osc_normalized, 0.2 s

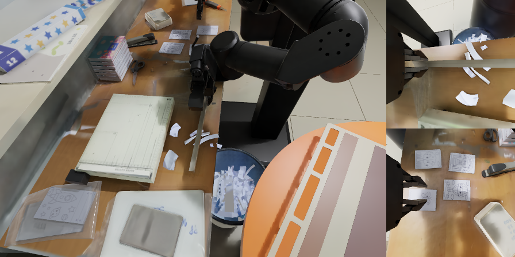R 243 -236 97, 10 11 -99, 1 -99 -11, 34. L 147 334 49, -4 -15 -99, 100 -3 -4, 17. Camera 76 841 620, 14 -54 -83, -99 -15 -7

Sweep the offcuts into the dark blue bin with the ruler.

[0.000, 0.000, 0.000, 0.000, 0.000, 0.000, 0.35, 0.014, -0.004, 0.005, 0.000, 0.000, 0.000, 0.79]
